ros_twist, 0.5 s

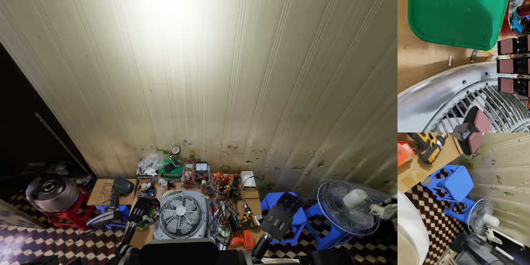R 350 -470 397, 93 2 -37, 1 -100 -2, 117, tips -37 85 167, 68 210 227, 65 238 202, 64 257 170. L 495 249 138, 20 -97 -10, -85 -23 47, 64, tips -26 -97 157, -19 -161 173, -24 -183 148, -25 -201 120. Camera -48 -41 1521, 69 -2 -73, -4 -100 -1

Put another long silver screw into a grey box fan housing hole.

right_twist: {linear: {x: 0.000, y: 0.000, z: 0.000}, angular: {x: 0.00, y: 0.00, z: 0.00}}
right_gripper: {position: 0.117}
right_thumb: {thumb_x: 0.000, thumb_y: 0.000, thumb_z: 0.000}
right_index: {index_x: 0.000, index_y: 0.000, index_z: 0.000}
right_middle: {middle_x: 0.000, middle_y: 0.000, middle_z: 0.000}
right_ring: {ring_x: 0.000, ring_y: 0.000, ring_z: 0.000}
left_twist: {linear: {x: -0.001, y: -0.003, z: -0.010}, angular: {x: 0.00, y: 0.00, z: 0.00}}
left_gripper: {position: 0.063}
left_thumb: {thumb_x: 0.000, thumb_y: 0.000, thumb_z: 0.000}
left_index: {index_x: 0.000, index_y: 0.000, index_z: 0.000}
left_middle: {middle_x: 0.000, middle_y: 0.000, middle_z: 0.000}
left_ring: {ring_x: 0.000, ring_y: 0.000, ring_z: 0.000}
